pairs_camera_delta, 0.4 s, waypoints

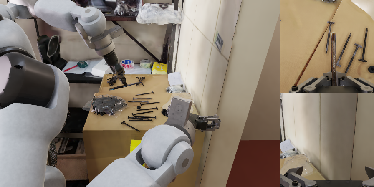R 176 49 730, 44 -21 87, 89 24 -39, 102. L -63 -39 1036, 36 70 61, 46 44 -78, 8. Camera 595, 1 -87 -49

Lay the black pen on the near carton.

L: position x=-70 y=+64 z=-126 rotation rx=-0.3 ry=+15.0 rz=+7.7 grip=-8
